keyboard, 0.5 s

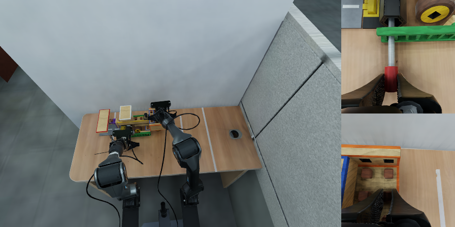R -47 919 591, -2 86 50, 99 -3 10, 13. L -256 996 440, -4 91 41, 100 1 9, 18. Camera 1026, 0 83 56, 100 0 0

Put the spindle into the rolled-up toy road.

R> x13 L> a1 w12 x18
